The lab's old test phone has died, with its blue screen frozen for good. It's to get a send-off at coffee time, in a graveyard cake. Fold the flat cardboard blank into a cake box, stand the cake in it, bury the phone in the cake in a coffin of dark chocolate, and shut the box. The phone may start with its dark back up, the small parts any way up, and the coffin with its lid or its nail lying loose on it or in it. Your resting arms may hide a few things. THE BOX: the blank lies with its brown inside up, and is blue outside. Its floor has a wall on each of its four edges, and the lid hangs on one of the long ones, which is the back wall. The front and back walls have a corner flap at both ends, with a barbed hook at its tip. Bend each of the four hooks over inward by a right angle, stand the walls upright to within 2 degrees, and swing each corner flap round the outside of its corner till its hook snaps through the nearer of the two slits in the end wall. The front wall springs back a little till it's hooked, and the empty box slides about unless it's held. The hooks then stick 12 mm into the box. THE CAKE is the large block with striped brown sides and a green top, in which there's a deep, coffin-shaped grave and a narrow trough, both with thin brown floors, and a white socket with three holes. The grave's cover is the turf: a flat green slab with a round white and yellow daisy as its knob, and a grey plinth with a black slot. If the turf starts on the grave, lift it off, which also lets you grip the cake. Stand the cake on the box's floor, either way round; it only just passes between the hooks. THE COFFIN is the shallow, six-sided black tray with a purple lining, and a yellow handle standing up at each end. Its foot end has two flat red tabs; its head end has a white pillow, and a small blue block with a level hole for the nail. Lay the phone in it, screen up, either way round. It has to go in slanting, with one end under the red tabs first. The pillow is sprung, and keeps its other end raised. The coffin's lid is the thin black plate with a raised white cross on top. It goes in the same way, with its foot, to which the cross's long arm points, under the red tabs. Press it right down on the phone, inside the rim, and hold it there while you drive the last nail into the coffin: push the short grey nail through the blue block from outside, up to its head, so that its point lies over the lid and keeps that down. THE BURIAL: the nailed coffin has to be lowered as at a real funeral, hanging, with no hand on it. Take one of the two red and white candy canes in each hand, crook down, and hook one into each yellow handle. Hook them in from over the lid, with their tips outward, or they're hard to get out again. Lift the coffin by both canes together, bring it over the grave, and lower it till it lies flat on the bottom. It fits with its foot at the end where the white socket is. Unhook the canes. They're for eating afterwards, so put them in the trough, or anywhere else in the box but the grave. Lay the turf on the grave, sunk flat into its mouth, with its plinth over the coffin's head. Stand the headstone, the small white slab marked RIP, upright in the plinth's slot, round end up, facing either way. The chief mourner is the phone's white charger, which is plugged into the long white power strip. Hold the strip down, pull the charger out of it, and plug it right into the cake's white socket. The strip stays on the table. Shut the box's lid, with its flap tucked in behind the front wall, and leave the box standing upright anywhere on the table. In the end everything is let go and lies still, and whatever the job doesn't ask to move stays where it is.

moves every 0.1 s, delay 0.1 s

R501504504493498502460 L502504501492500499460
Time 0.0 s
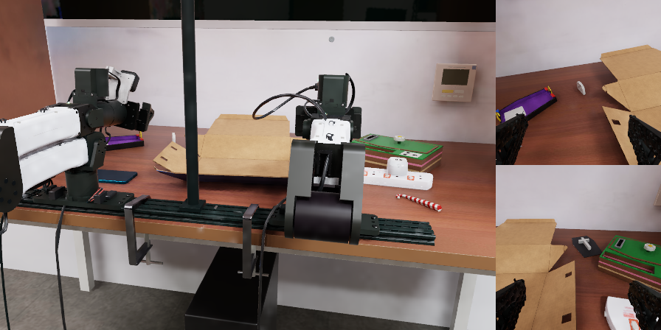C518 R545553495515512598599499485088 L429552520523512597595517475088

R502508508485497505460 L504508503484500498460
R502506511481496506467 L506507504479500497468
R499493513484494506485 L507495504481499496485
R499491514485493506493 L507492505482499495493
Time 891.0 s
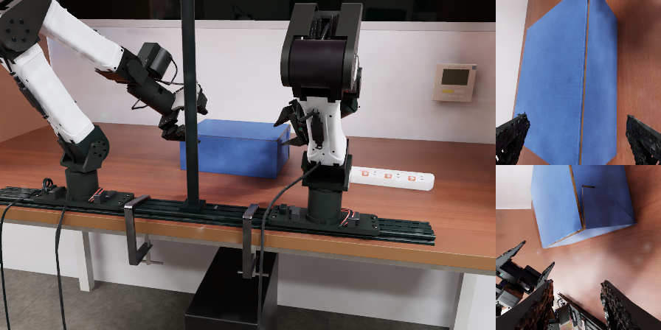C518 R519561490439552559541585468044 L471563513570561537484564425085

R514486508524485483540 L479495498488496488500
R513486507524484483520 L479496496487496487500
R512486507525484482505 L479497495486496487500
R512486507525484482500 L480497495486496487500
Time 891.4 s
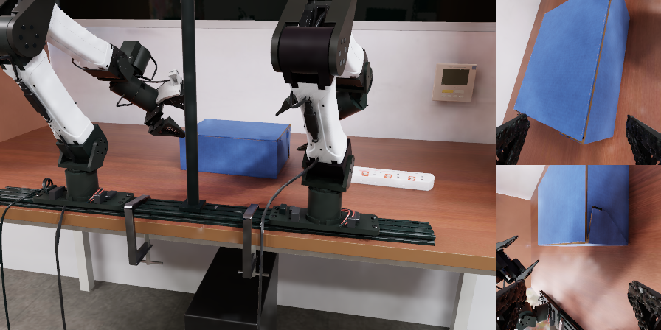C518 R524558492439550561558581491087 L460560516573556538500556417085

R512486506525484483500 L480495496486497486500
R513485506525484483500 L481492497487497486500
R513486507526484482500 L482490499489497486500
R513486507526484482500 L482491500490498486500
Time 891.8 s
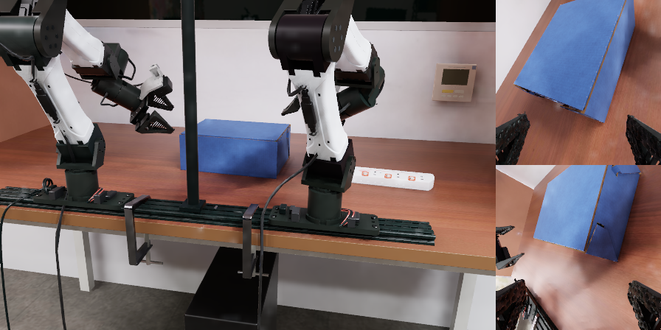C518 R529556493438548562570570514087 L451558517576552538515543411085

R513486507526485482500 L481492500490498486500
R513486507526485482500 L481492501490498486500
R513485507526485482500 L481490502492497487500
R513486507525485482500 L481489503493497487500
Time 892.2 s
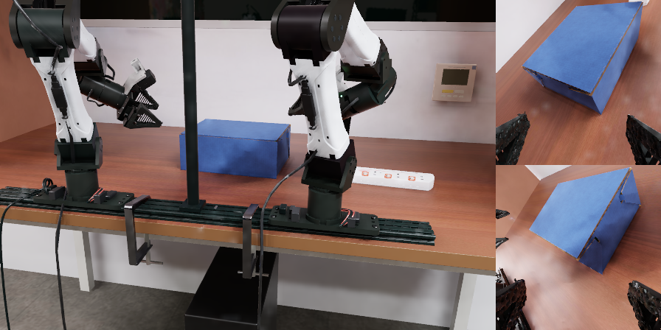C518 R532554494438546563576556534087 L443556518579548538526530408085

R514486507526485482500 L480490503493497487500
R514486507526485482500 L479491504493497487500
R513487507525486483500 L481491505495497488500
R512487506523487485500 L484492505498497490500
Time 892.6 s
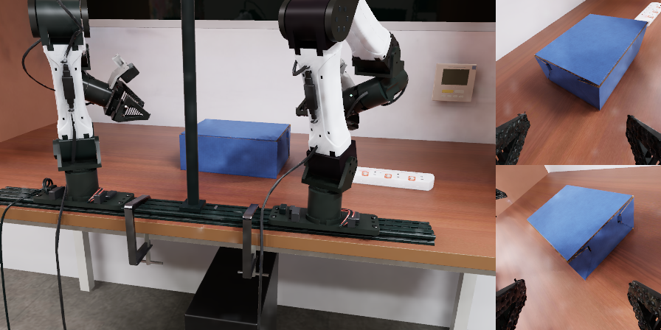C518 R537552496436544563577535553087 L435553520582543538536515408085

R510489505520489487500 L487493504498498491500
R507491505516493490500 L493496502499499493500
R506492504514494492500 L494497502499500494500
R505492503511495495500 L495497500498499495500
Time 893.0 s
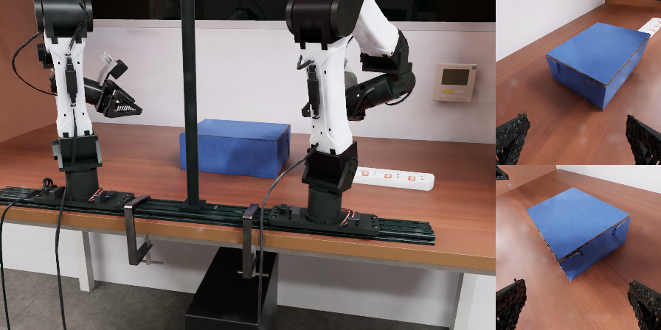C518 R540550497435542563574515566087 L430551521583538540540509409085

R506492504511496495500 L493498502497499495500
R506493504511496495500 L494499501497499494500
R506492503510496496500 L494499502497498494500
R506493503509496496500 L494499501497498494500
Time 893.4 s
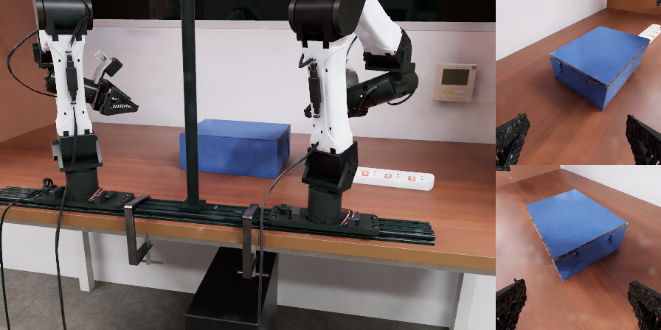C518 R541550498434541563571507570087 L427550522584536541542505410085

R505493503508497497500 L497499500497499495500
R504494503506498498500 L499501500498500496500
R503495502505500500500 L501501500498500497500
R502496502503500501500 L501501499498500497500
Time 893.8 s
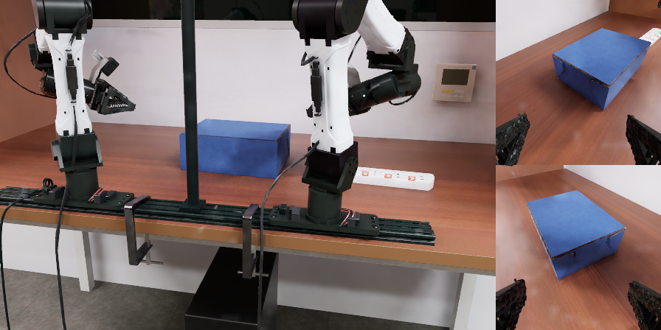C518 R542549498434541563569501572087 L426549522584535542543504410085

R502496501 L502501499497500497500
R501496501 L502501499497500496500
R502496502 L502501499497500496500
R502496502 L502501499497500496500
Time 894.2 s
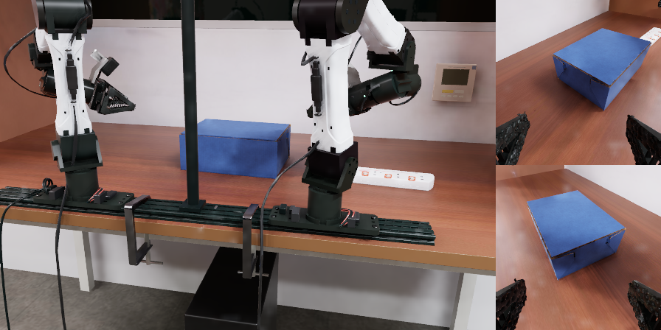C518 R542549498434541563569500572087 L426549522584535542543504410085

R502496502 L502502499497500497500
R502495502 L502502499497500497500
R502495502 L502502499497500497500
R502496502 L502502499497500497500
R501496502 L502502499497500497500
R501496501 L502502499497500497500
R501496501 L502501499498500497500
R501496501
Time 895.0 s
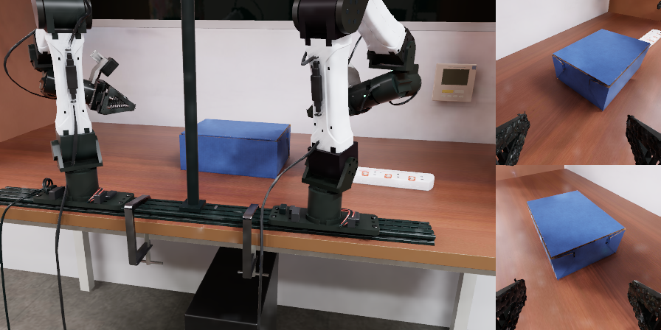C518 R542549498434541563569500572087 L426550522584534542543503410085

R502496501
R501496502
R501496502
R501497501
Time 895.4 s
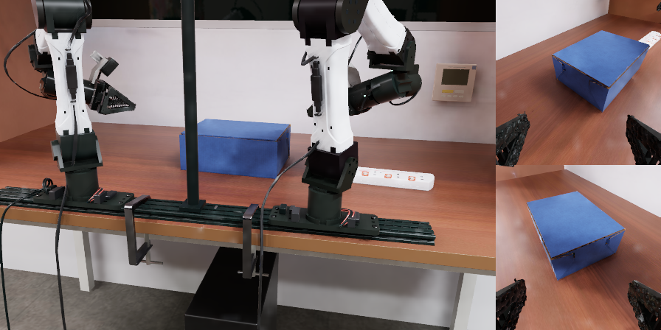C518 R542549498434540563569500572087 L426549522585533542543502410085

R501497501
R501497502
R501497501
R501497501
